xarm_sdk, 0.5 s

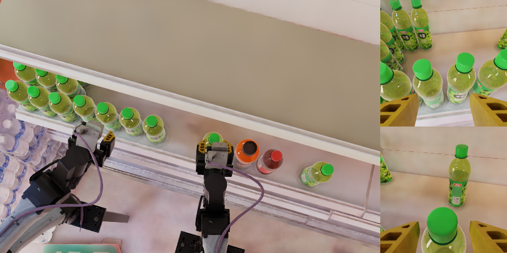R 302 -152 208, 93 22 -30, 23 -97 0, 49. L 239 163 249, 86 -10 -50, -11 -99 1, 50. Camera 56 -145 1495, 21 6 -98, 28 -96 0
right.set_servo_cartesian([301.5, -151.8, 208.1, 179.5, -72.3, 14.1])
right.set_gripper_position(437)
left.set_servo_cartesian([239.0, 162.9, 249.4, 179.3, -60.0, -5.7])
left.set_gripper_position(450)

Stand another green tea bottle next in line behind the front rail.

right.set_servo_cartesian([318.6, -145.5, 198.5, 178.7, -73.0, 15.3])
right.set_gripper_position(444)
left.set_servo_cartesian([239.0, 162.9, 249.3, 179.4, -59.9, -5.7])
left.set_gripper_position(449)
